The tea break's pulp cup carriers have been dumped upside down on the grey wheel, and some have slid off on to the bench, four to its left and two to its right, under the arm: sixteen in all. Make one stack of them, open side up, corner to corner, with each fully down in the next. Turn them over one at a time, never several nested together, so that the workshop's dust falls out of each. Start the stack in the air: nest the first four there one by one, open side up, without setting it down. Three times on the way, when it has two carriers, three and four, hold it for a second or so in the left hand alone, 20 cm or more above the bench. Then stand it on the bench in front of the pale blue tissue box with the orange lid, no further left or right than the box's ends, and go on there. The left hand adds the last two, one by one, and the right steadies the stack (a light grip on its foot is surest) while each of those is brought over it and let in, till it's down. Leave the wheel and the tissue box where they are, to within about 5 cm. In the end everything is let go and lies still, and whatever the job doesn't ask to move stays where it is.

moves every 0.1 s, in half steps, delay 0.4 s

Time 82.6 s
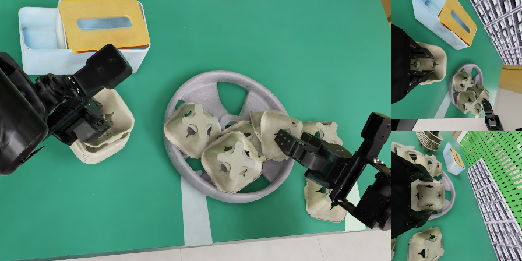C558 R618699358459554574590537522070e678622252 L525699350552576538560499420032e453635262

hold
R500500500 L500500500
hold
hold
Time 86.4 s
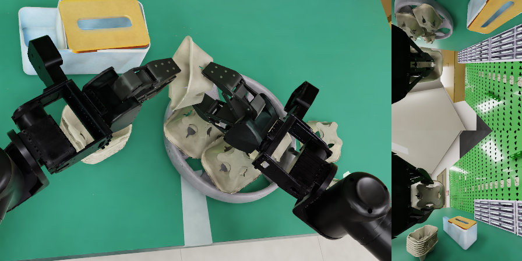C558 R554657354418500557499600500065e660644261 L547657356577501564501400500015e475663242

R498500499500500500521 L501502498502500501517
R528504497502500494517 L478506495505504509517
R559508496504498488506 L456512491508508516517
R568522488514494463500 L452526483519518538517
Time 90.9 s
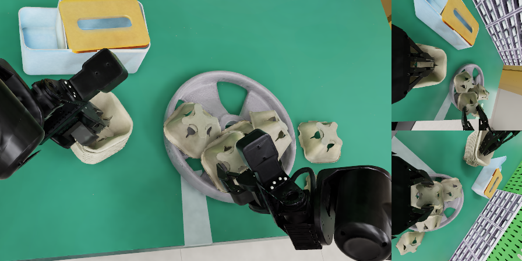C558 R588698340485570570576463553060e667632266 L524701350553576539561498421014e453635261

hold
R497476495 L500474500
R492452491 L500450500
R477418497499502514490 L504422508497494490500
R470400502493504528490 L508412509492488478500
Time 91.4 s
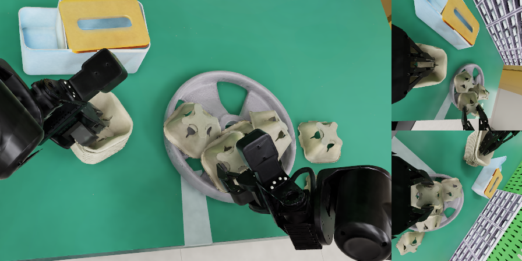C558 R588698340485570570576463553060e667632266 L524702350553576538561497421014e453635261

R464406517489508547490 L510422513484480462500
R458422528483512563490 L513436513478474450500
R464444530478516570490 L511452511474470446500
R469458529477516568490 L514458508472470448500
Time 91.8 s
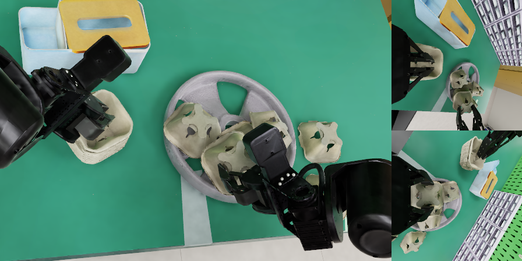C558 R585689337481573566579471554060e668629266 L526691349557574536562490422014e452633261

R469466526475516567490 L513460510472472448500
R468468528475516567490 L514464508474472446500
R467472530474514569490e488542483 L513466510474470446500e528556471
R463474527474514569490e478552486 L515470507471472447500e533558468
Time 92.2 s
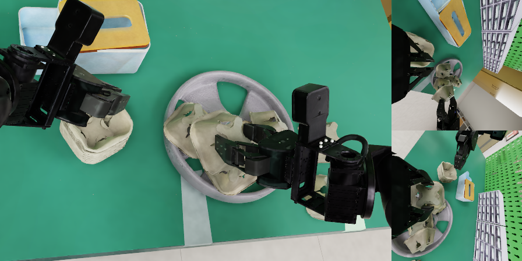C558 R575674341453566558586518548060e672625264 L530678351574557537565455439014e452636259

R463472527474516569490 L516468505472472445500
R462472526474514569490 L514470508474472446500
R463474527475514567490 L515472504472474448500
R466474527474514566490 L516472502473476451500
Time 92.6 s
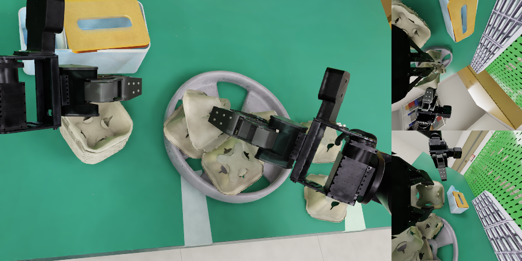C558 R567667346429547553567566532060e671630260 L534668353583533544551422463014e456645254

R467478522477512558490 L514476501478478457500
R473480522482510552490 L514478501481480462500
R486488512491506528490 L508490499489490479500
R496498505498502506490e485516493 L502500497497498495500
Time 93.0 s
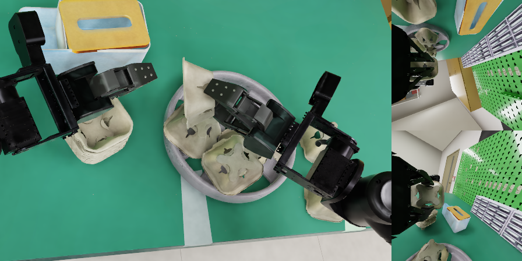C558 R559660351418517554527595511060e665641258 L537660355582510556520403488014e463655247

R502496504e494508495
hold
hold
hold
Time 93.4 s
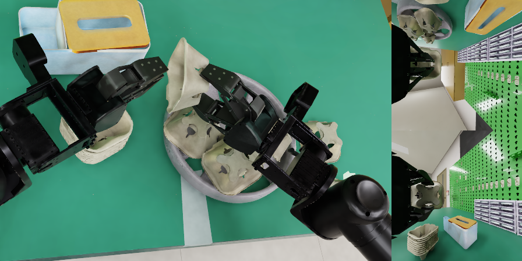C558 R554657354418500557500600500060e657649257 L540657355577500564500400499014e470661241

hold
L531502499500500497500
L564502499501502496500
L578502495501504496500
L564502497
L534500499500502497529
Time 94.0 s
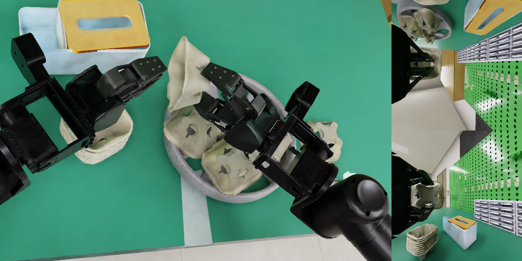C558 R555657354418500557500600500060e657650257 L540657356576500565500400499014e470662241

L516498500498502499529e491494508
R498500499500500500526 L502500501500500500521e479490507
R500498497500500500526 L500500500502500501516
R527502498502498497520 L479506494505506509516
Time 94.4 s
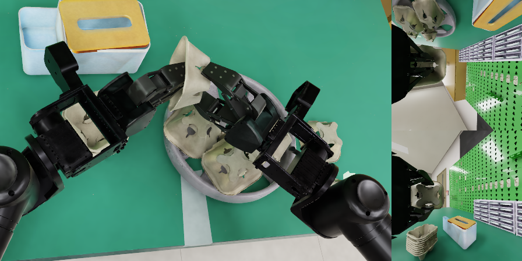C558 R555657355418500557500600500060e657650257 L551657355577498564498400499018e476663242

R556506500502498494506 L459508491509510517516
R562524508512488471500 L451524487519516540516
R548538507521478450500 L466534476530524556516
R536540516529474441500 L476536469533530564516
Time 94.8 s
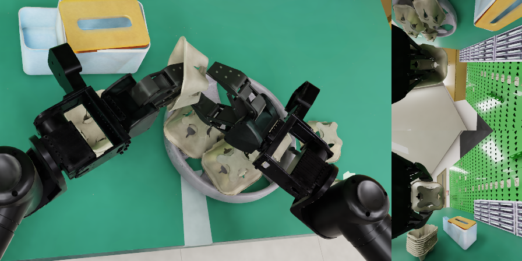C558 R555656354418499557500600501081e657649257 L552658355578498563498400499026e473662243

R526538515530472439500 L483538466534532567516
R519540515528472438500 L489534466534532567516
R515536517530472439500 L490534464534534567516
R510536516530470439500 L491536463534534567516
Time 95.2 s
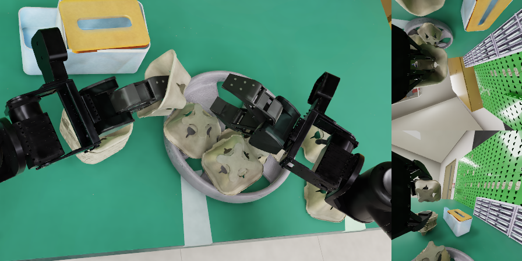C558 R564663354413514547523596513084e663641260 L544664350584515552528406482026e463655247

R509534515530470439500 L491536463535534566516
R504532514530470439500 L492536461533534564516
R501534511530470439500 L492536461531534565516
R498532509529468441500 L494532465528530558516
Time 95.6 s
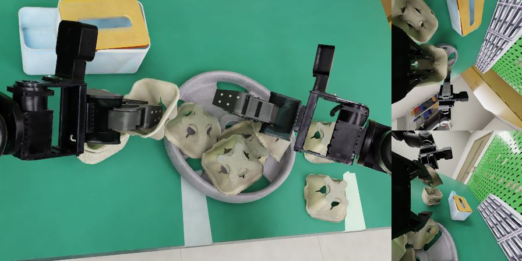C558 R568673355418545535557572540084e663633270 L541673343579546540561437452026e454645252

R499534507527468443500 L498528468524528550516
R498528506524474450500e463492534 L499518479513516528516
R496526502519476456500e464496530 L503504490504506508516e502502501
R493514499510486477500 L500502497500502500516
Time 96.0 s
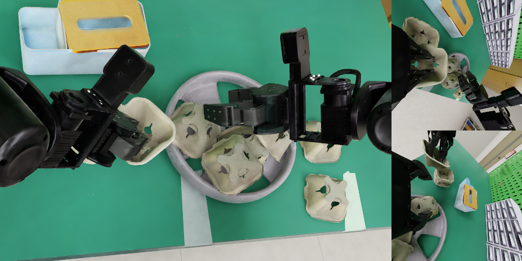C558 R571683358438572532570531565084e657628280 L538682337560570538567483427026e451638257

R494502498502494494500 L504502495498502499516
L502502497498500499516
L500502497498500499516
L498502499500500500516
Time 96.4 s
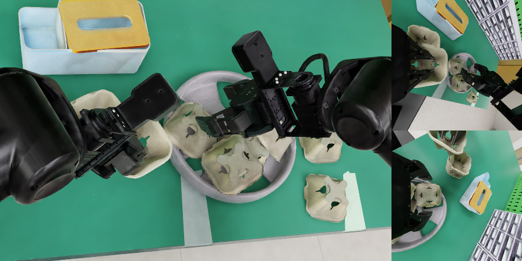C558 R572689359459584535562497579084e651626287 L538684334550577540561501421026e452636259

L498502499500500500516
L501502498500500500516
L501502498500500500516
R503526500 L476504527498500499516
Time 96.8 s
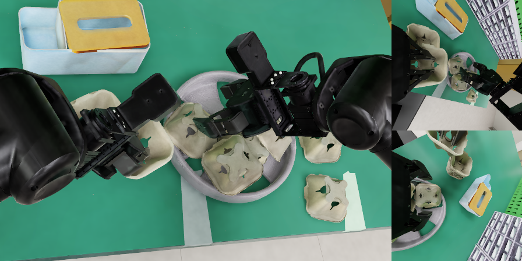C558 R571689359460584535560496580084e650626287 L538684333551577539561500421026e452636259

R502554501502500501500 L453506557500500497516
R501568496 L431514581501498498516
R500566490499498502500 L433524582498498499516
R498550493 L454548555497498500516
R498542493 L478562528500498500516
R495522496500500500463 L498562503498500499516
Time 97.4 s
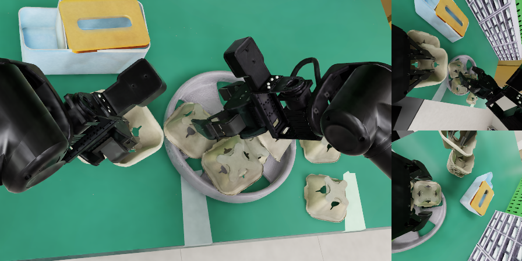C558 R572695360460584537560495579084e650627286 L533686340553576539560499420026e451634260

R495508496500500503463 L498552496497500500516
R497502498500500503472 L502526497499500502486
R500502497500500500489 L501510498500500500486
R498502499500500500489 L502502501500500500489
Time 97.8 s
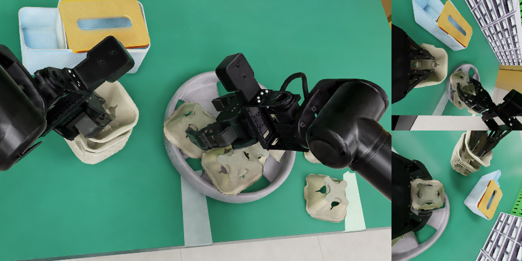C558 R572704360459584536560495580080e649631285 L525695350553575539561499421026e452633261

R498502499500500500489
hold
R500500500
hold
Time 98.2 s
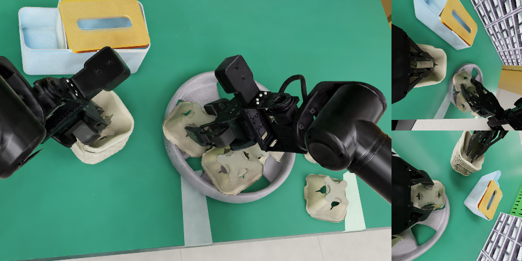C558 R572704359458583537560495580059e650631285 L525699350552576539561498421016e453635261

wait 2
R498474499 L500470500
R498448499 L500442500
R491408505496506515490 L505412509495490481500
R485386506489514530490 L511404511486482463500
R484396508481524546490 L510420516477474451500
R479414504475532561490 L513438516473468443500
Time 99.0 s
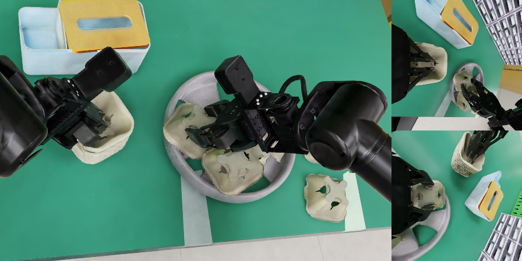C558 R572702358459584535560496580059e650631285 L525697349552577537561497421014e452635261

R484440500469536565490 L516452512471466439500
R488452499468534564490 L517456511470468438500
R487458497468534564490e511554447 L514460511469468440500
R485462496468534564490e503560441 L513462513469468440500
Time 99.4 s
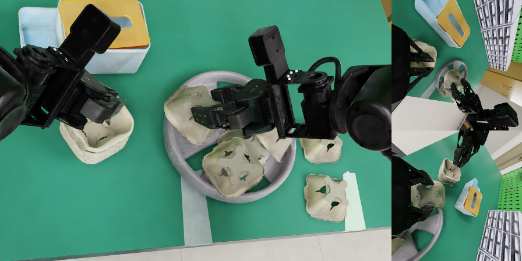C558 R566682357441574532566522572059e654629283 L529680350568564536566469432014e451634260

R479464494467534565490 L514464511470468438500e538564461
R479466491467534565490 L515466510470468438500e547570456
R477464490467532565490 L514464508468468437500
R479468488468530564490 L512468507469470442500
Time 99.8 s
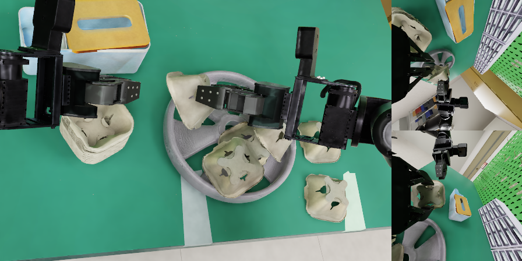C558 R562670357419548534559567545059e657636273 L533670352582539541555428457014e455643256

R480470490473528557490 L513472506474474449500
R481472488476524550490 L513476503477476454500
R489482491486512527490 L506488499487486474500
R495494496495502509490 L502500497496496492500
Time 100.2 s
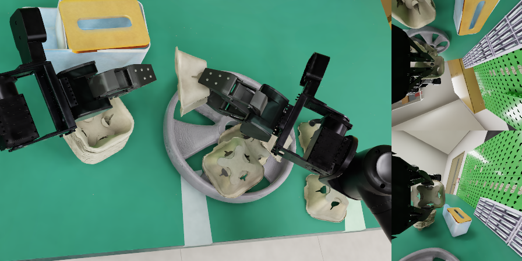C558 R557661356413516547526595515059e655648262 L537661355583512554524404486014e463655248

R503494505 L495500503
R502494504 L496498502
R502494504 L496498502
R502494504 L496498502
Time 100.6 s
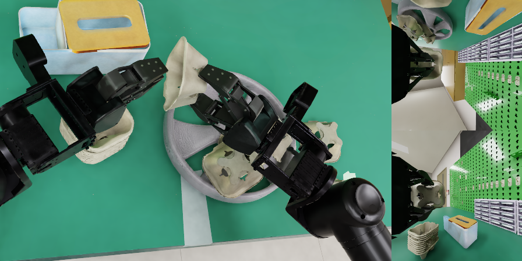C558 R554658354418501557500600499058e650657252 L540657355577500564500400499014e471662241

R500496503
hold
hold
hold
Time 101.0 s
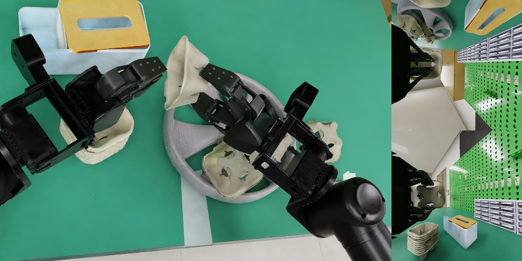C558 R554657354418500557500600499058e650657252 L539657355577499564500400499014e471662241

L532502502503504502500
L562502503508506503500
L570498502509508502500
L560498501506506502500
L532498502503504502529
L514496498502502501529e487492507
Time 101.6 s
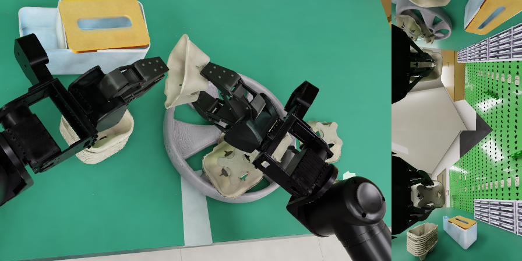C558 R554657354418500557500600500058e650657253 L542657356577499564501400498014e473662242

R501500498500500500527 L502500501500500500520e478490505
R501500498500500500528 L501502498502500501516
R530502498501500496521 L481506495505504509516
R558506495501500493506 L458508492508508516516
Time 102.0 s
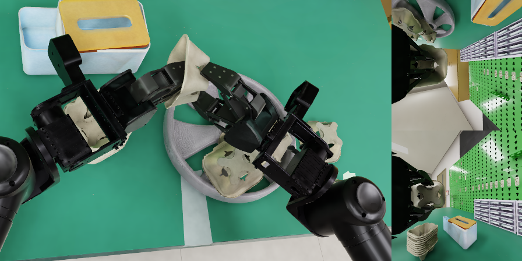C558 R554657354418500557500600500058e650657253 L552657356579498561502400495024e476663245

R574524487504498465500 L453520486517516536516
R573540476506496441500 L466530476526522554516
R563540471507494429500 L479532468532528563516
R555542469508492425500 L486534463533530564516
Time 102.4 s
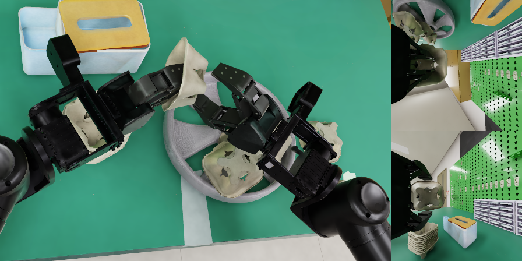C558 R558657354418501557501600500084e653655252 L550658355581500559505400493027e472660246

R546540467508490425500 L488532463532530566516
R543538468508492425500 L491534460532532566515
R540538468508492425500 L492534461532532566515
R538536468508490425500 L494534459532532566515
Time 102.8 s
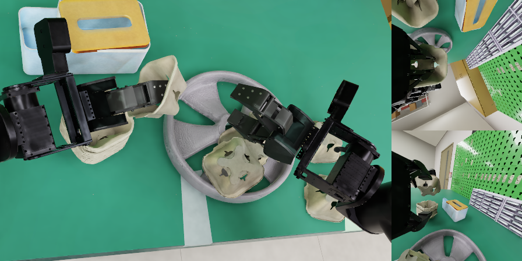C558 R572665350424533555542591504084e665644251 L543666349585523547540413471027e460652249

R535534472508490428500e491494531 L497534459531532565515
R534532473509490431500e480506532 L497534459530532562515
R524528476506492441500 L496530463526528554515
R519524479505492448500 L497528465523524549515
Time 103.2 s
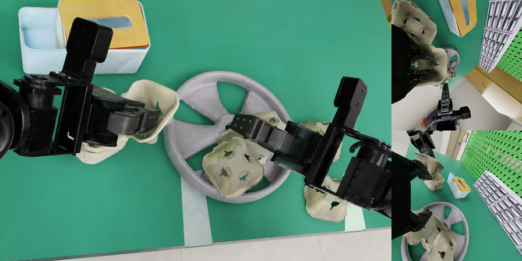C558 R582675344450567554583554510084e671635254 L540674342575554539565450443027e454643254

R506510489504494472500 L499516479512514527515
R495500496501498493500 L504506488502506507515
L501502496500502500515
L501504496500502500515
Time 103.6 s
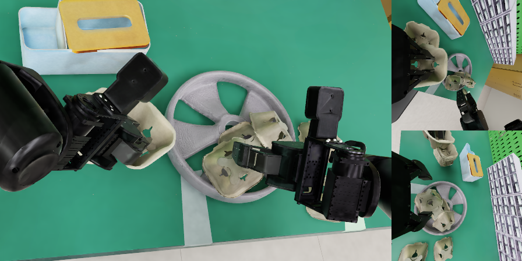C558 R591683339484581556598508516084e668635260 L538681335554574540565493424027e452637258

L501504496500502500515
L501502496497502500515
L500500497500500500515
L500500500500500500515e502506497
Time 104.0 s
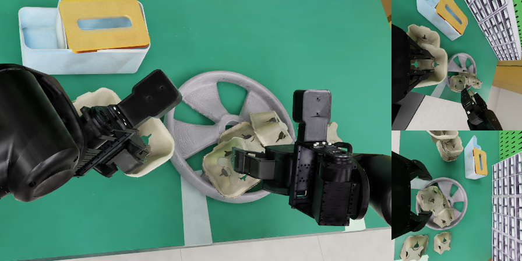C558 R591683338490582556598500518084e666636262 L538682334550576540562500422027e452636260

L501502498500500500515
L501500498498500499515
L500500500500500500515
L499500502500500500515
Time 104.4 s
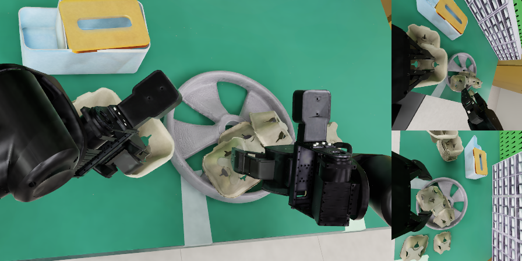C558 R591683338490582556598500518084e666636262 L538682333550577540562500421027e452636260

L499500502500500500515
L500500500500500500515
L500500500500500500515
L500502500500500500515
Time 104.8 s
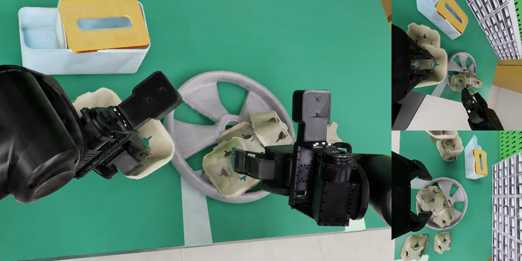C558 R591683338490582556598500518084e666636262 L538683333551577540562500421027e452636259

L500500500500500500515
L501500498500500500515
L501500498500500500515
R497508498510482487500 L483502522498500499515
R492516497518464474500 L464504543500500497515
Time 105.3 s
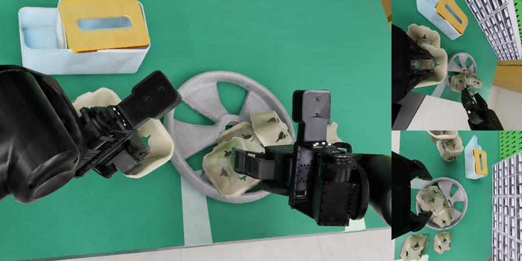C558 R591683338490582556598500518084e666636262 L538683333551577540562500421027e452636259

R486522492522450466500 L444506565501498498515
R485524493524446463500 L438510569500498500515
R491542495519456469500 L447528560500496500515
R495558496513468477500 L459544546500498500515
R506562499506484487500 L480556520498500499515
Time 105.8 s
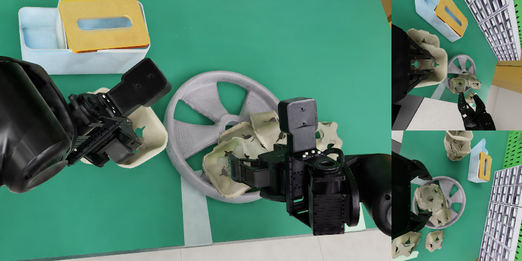C558 R590686338490578562593485534084e666636263 L534683339553576539561498421027e451635260

R509558502500496497500 L492556507500498500515
R506534502497500500463 L501548496497500500515
R502516494497500500463 L499540494497500500515
R498502499500500500472 L500520500500500500485
